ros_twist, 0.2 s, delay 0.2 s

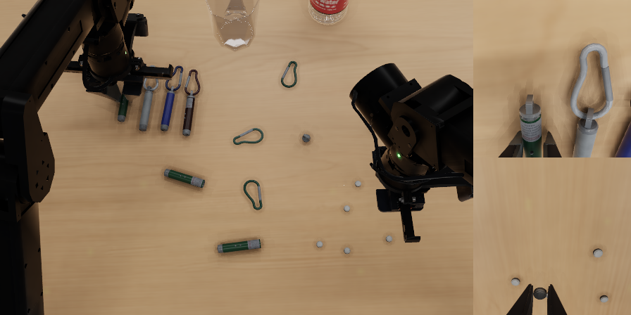R 240 -171 61, 0 -1 -100, -100 0 0, 8. L 419 213 14, -10 1 -100, -12 -99 0, 12. Camera 0 2 864, 35 4 -94, -2 -100 -5

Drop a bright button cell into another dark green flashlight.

right_twist: {linear: {x: -0.002, y: 0.002, z: -0.001}, angular: {x: 0.00, y: 0.00, z: 0.00}}
right_gripper: {position: 0.000}
left_twist: {linear: {x: 0.000, y: 0.000, z: 0.000}, angular: {x: 0.00, y: 0.00, z: 0.00}}
left_gripper: {position: 0.000}
